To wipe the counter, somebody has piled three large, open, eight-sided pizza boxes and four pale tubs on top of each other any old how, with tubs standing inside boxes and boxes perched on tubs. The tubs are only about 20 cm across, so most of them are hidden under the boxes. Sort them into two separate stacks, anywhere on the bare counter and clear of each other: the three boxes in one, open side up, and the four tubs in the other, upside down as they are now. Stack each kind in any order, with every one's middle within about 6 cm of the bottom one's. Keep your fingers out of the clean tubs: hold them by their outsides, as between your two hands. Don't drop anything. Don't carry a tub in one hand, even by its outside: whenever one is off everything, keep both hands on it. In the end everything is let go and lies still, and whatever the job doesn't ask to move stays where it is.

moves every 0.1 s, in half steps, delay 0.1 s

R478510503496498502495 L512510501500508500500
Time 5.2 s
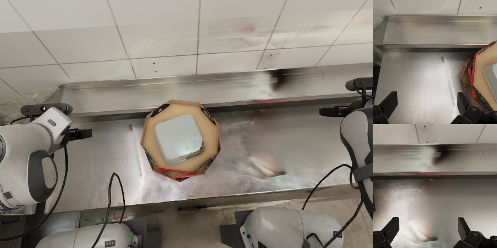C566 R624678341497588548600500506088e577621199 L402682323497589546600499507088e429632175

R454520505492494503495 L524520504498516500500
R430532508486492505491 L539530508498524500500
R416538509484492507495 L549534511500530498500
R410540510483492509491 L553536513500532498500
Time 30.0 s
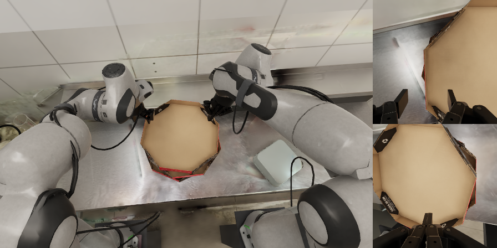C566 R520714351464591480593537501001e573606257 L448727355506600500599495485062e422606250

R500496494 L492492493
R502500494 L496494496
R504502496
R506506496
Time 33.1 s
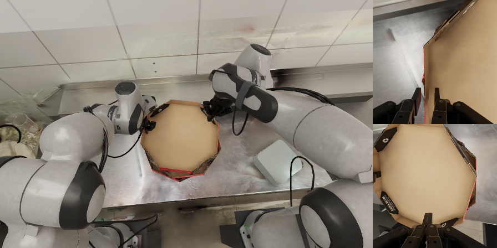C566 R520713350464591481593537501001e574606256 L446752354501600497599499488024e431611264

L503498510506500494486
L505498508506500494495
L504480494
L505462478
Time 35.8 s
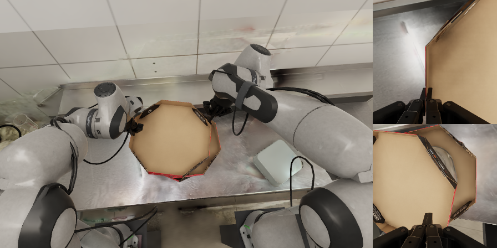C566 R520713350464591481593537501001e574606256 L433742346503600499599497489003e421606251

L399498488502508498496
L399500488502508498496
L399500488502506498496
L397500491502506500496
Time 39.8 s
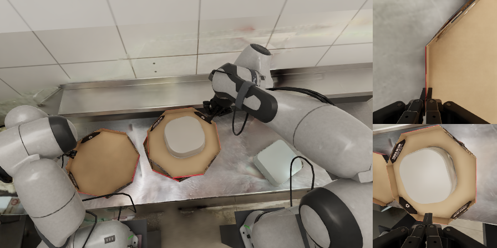C566 R520713351464591481593537501001e573606256 L343795335505600498598495482003e398637296

L480542501
L480540499
L482540499
L482542499
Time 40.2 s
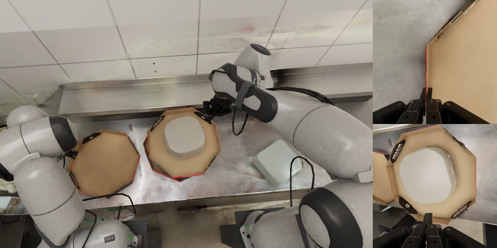C566 R520713351464591481593537501001e573606256 L343799336505600498598495482003e397640298

L482538497
L482534497
L482528497
L482526497
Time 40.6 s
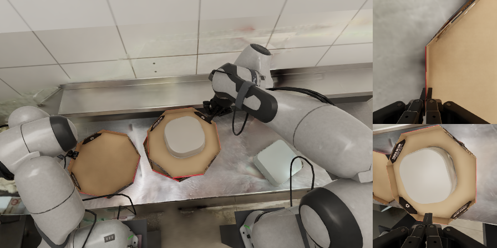C566 R520713351464591481593537501001e573606256 L343801336505600498598495482003e396642299

L484524497
L484522497
L486522497
L488516497
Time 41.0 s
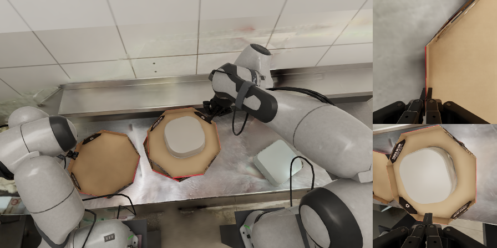C566 R520713351464591481593537501001e573606256 L342802336505600499598495482003e395643299

L490510501
L494504500
L496502500
L496502500
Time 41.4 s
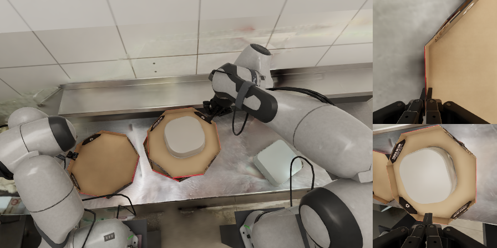C566 R520713351464591481593537501001e573606256 L341804336505600499598495482003e394644299

L496502500
L496502500500500502526
L496502500500500502526
L498502500500500500526
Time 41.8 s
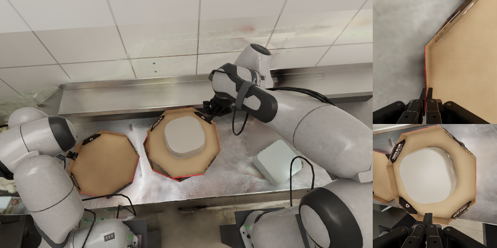C566 R520713351464591481593537501001e573606256 L341804336504600499598496481009e394644299

L506500498500500498516
L508496499500500498507
L508492501
L508492501
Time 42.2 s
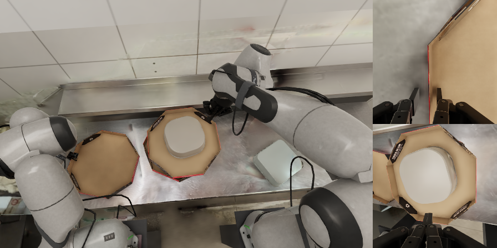C566 R520713351464591481593537501001e573606256 L340805336503600499598497481029e393645300

L506492500
L506492500
L506492500
L506492500
L506492498
L506464498500498498510
L506436496500498498510
L506420494498498498509
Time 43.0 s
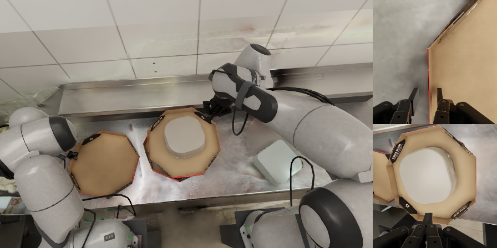C566 R520713351464591481593537501001e573606256 L340804336503600500598497481031e394644300

R502504500 L526416492500510500500
R502510502 L550420495500522500500
R502516506500496502500 L572434497500530500505
R503520508 L584444497502538500505
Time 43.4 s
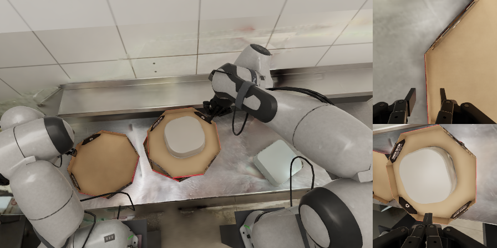C566 R520713351464591481593537501001e573606256 L342793339505600502597496478040e397636295

R503524512500494502500 L590452498502540500506
R505524514502492502500 L588456500504542500500
R505524516504492502500 L584458503506540502505
R505524518504492502500 L582458505506540504500
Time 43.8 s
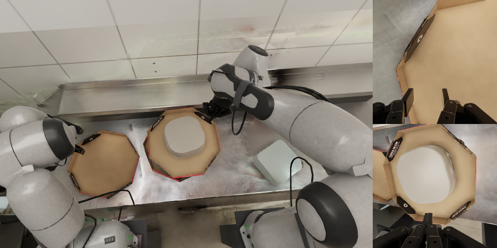C566 R520716350465591479593536501001e573606259 L355786340508600503592494461046e402629290

R507524520504492502500 L580460503506538504506
R507524520504492502500 L582460503506538504500
R509526519504492502500 L580462505506538502500
R509526519504492502500 L580462505508536501500
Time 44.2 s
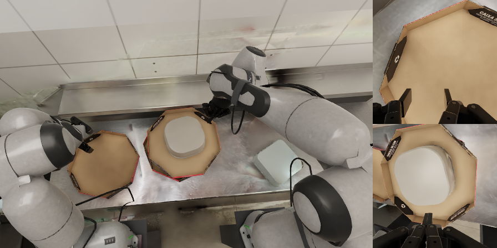C566 R520720352466591477593536504001e572606262 L370780343510599505582495443052e406623284

R511526519504492502500 L580464505508534501505
R511526519506492502500 L580464503506534502505
R511526519506492502500 L580464503506532502507
R511526519506492502500 L580464503506530502500
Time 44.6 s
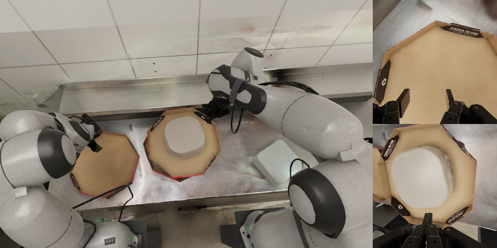C566 R520723353466591477593536506001e571607265 L384775345514599507571495430057e409618279

R511524519504492502500 L582466501506530500505
R511524519504492502500 L584466499506528500500
R511526521504492502500 L584466499506526498505
R511526521504492502500 L586466499506526498500
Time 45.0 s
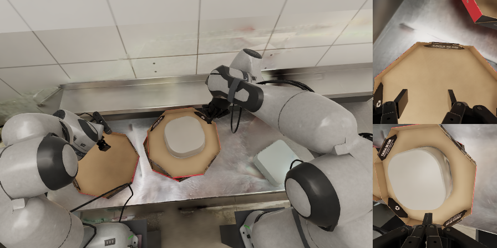C566 R520726354467591476593536508001e570608267 L395771346516598508562497421063e413615274

R511526521504492502500 L588466496506524496500
R511526519506492502500 L590466496506522496500
R511526519506492502500 L592466494504520494505
R511526519506492502500 L592466494504518494505
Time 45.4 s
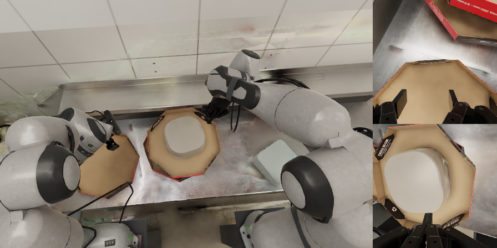C566 R521730355467591475592536511001e569609271 L409766346519598509550498414066e416612269

R511526519504492502500 L592466494504516494507
R513526519504492502500 L592466494506516494500
R513526519504492502500 L592466492506514494500
R513526521506492502500 L592466492504514494500
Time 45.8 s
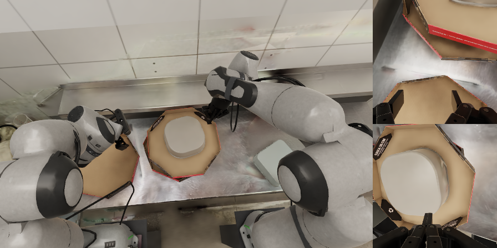C566 R521733356468591474592537513001e568610274 L423761346523597510543499410073e420610265

R511526519506492502500 L592466490503512492505
R511524519506492502500 L592466490503512492505
R511524519504490502500 L590466490503510492507
R511524519504490502500 L589466488504508494500
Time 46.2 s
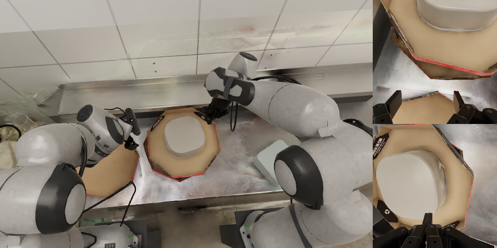C566 R522736358468591473592537516001e568611277 L436756346528596510536499407078e423609260

R513526519504492502500 L591466488504506494500
R513526519504492502500 L591466486504504494500
R513520517506494502500 L565476490
R511518517506494502500 L559478490500500494505
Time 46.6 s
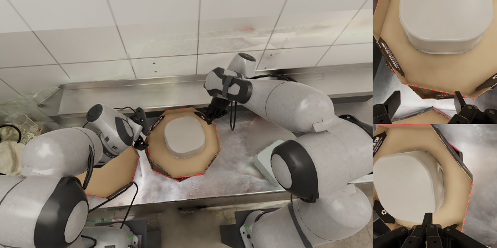C566 R522739359468591472591537518001e567612280 L448752345531595511532500405081e425608256

R511516515506494502500 L552480491500498496505
R511514515506494500500 L552482491
R511512513504494500500 L544484493500496496500
R511510513504494500500 L542486493500496496500
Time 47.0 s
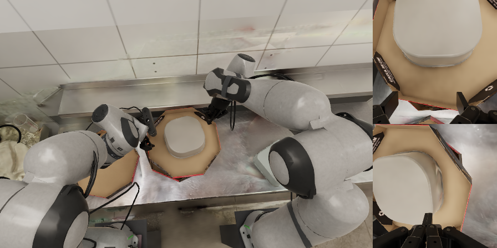C566 R522741360469591472591537519001e567613282 L456749344533594511529501404086e427607253

R511510513504494500500 L534488494498494496500
R513510511506494500500 L532490494498494498500
R513508509506494500500 L530490494498494498500
R513508509506494500500 L530490496498494498500
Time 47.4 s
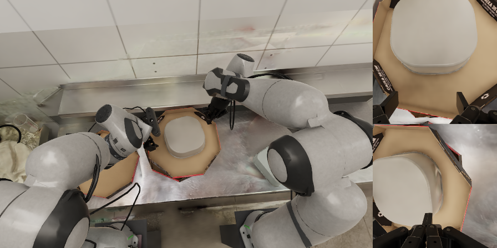C566 R522742360469591472591537520001e566614283 L461748343534593511529501404086e427607252

R513508509506494500500 L528490496500494496500
R513508511506494500500 L528490496500494496500
R513508511504494500500 L524492496
R513508509504494500500 L518494497
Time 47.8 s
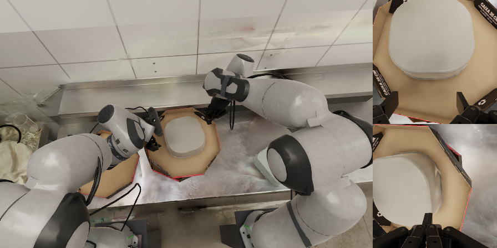C566 R522743360469591472590537520001e566614283 L464747343536593512530501405086e428607251

R513506509504496500500 L512496499
R514504507504496500500 L508496499
R514504507506496500500 L508498499
R512502507504496500500 L506498500
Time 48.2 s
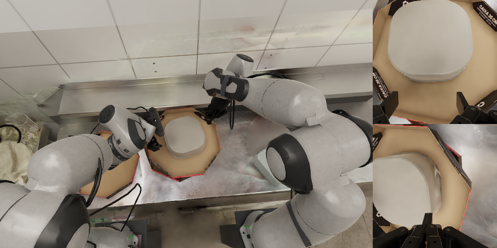C566 R522743361469591472590538521001e566614284 L465746343536593512530500405086e428607251

R510502503 L504498500
R506502500
hold
L496500502
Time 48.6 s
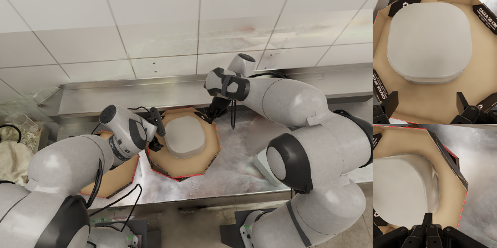C566 R524743362469591472590537523001e566614284 L466746342536592512531500405086e428607250

L496502500
L496502500
hold
hold
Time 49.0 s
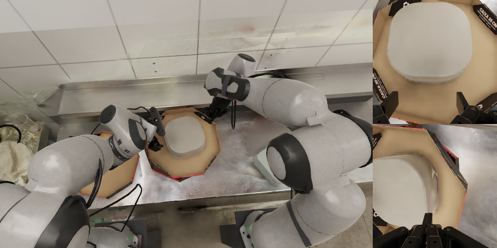C566 R524743362469591472590537523001e566614284 L466746342536593512532500405086e428607250

hold
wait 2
R494518498 L504520504498502504500
R490538499 L508538507498502506500
R490558499 L508562507497502512500
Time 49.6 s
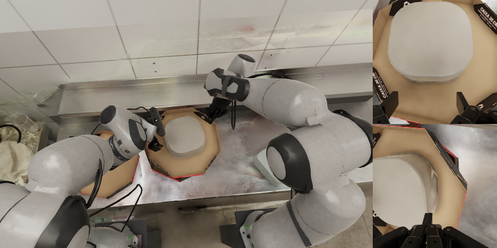C566 R524744362470591473590537523001e566615284 L466746343536593512532500405086e428607251

R488574499 L508582507493502514500
R490580501 L508594507491502515500
R488580503 L509596509493502512500
R486574503 L511590513493500510500
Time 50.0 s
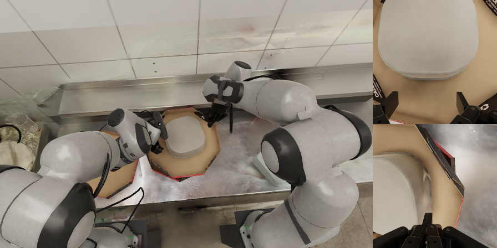C566 R524755361472592473591535524001e564617289 L465755342529595511531501405086e429609258

R486566503500504506500 L513584515495500510500
R478542503500504506500 L521562517494502506500
R472520502500504506500 L527540520
R466504500 L531524522
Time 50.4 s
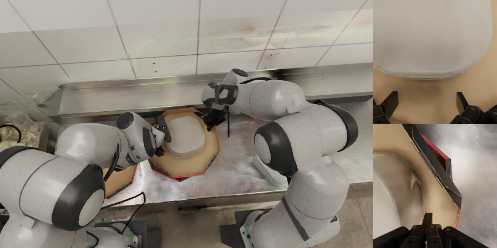C566 R524765361472592472591535524001e563621294 L466765342525597509531501405086e431612267

R462494498 L530516524
R460492497 L529510522
R460490495 L527508520
R453488489 L533504520
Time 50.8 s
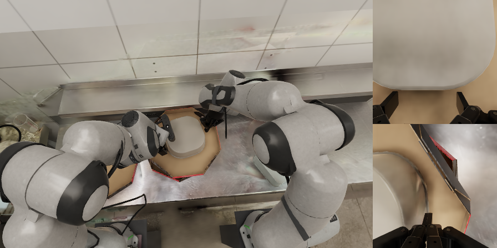C566 R521765360471592473590536525001e562622295 L469765343525597509531501405086e432613270

R445486483498506504500 L539500522
R430484474498506502500 L554494523
R413480463498506504500 L570488526
R415480463496506504500 L572488523
